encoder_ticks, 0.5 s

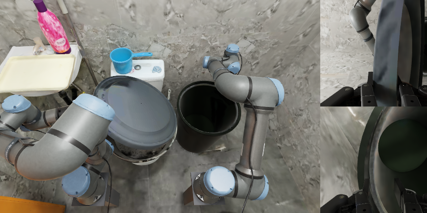R joints -96 -140 -67 -63 90 108, 759 -512 608, -1 0 -100, -91 41 1, 36. L joints -23 -77 -127 -156 51 -91, 301 237 932, 28 -96 0, -1 0 -100, 28. Camera -144 -29 1620, 55 -3 -84, -1 -100 2
961,454,1289,1326,3073,3273,36,1782,1174,602,268,2625,1013,28

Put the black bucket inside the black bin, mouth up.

870,574,1200,1296,3073,3183,36,1489,1283,534,223,2298,1019,0
